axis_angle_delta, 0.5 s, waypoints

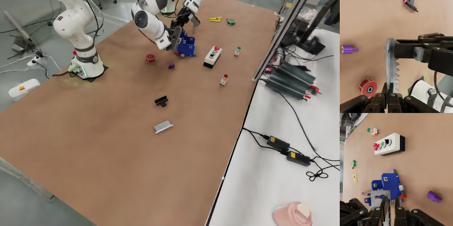R 452 -242 222, 18 72 -67, 3 -68 -73, 17. L 395 -199 223, -29 -61 -74, -16 -73 67, 4. Camera 859 -1163 863, -24 55 -80, 88 47 6

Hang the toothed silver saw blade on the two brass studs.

right position: -1.6 -4.3 4.5; rotation: 0.76 0.55 0.35 0.5
left position: 0.0 0.1 0.1; gripper: 0.0
